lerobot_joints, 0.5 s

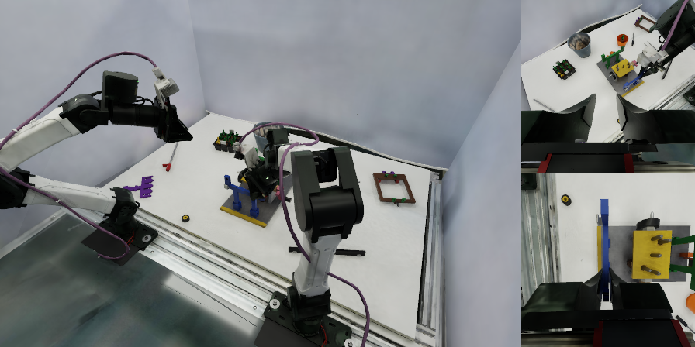R joints 37 90 60 -29 -34 -43, 241 -25 104, 0 71 -70, 100 0 0, 10. L joints -30 39 56 -38 2 3, 214 177 292, 79 -50 -36, -54 -84 -3, 44. Camera -290 -340 692, 68 37 -63, 47 -88 -1
{"right_j1.pos": 37.1, "right_j2.pos": 90.0, "right_j3.pos": 60.4, "right_j4.pos": -28.8, "right_j5.pos": -34.4, "right_j6.pos": -42.7, "right_grip.pos": 11, "left_j1.pos": -30.5, "left_j2.pos": 39.3, "left_j3.pos": 56.3, "left_j4.pos": -37.9, "left_j5.pos": 1.9, "left_j6.pos": 3.0, "left_grip.pos": 49}

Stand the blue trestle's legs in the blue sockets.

{"right_j1.pos": 37.1, "right_j2.pos": 90.1, "right_j3.pos": 59.0, "right_j4.pos": -27.0, "right_j5.pos": -34.4, "right_j6.pos": -42.7, "right_grip.pos": 0, "left_j1.pos": -30.5, "left_j2.pos": 39.3, "left_j3.pos": 56.3, "left_j4.pos": -37.9, "left_j5.pos": 1.9, "left_j6.pos": 3.0, "left_grip.pos": 50}
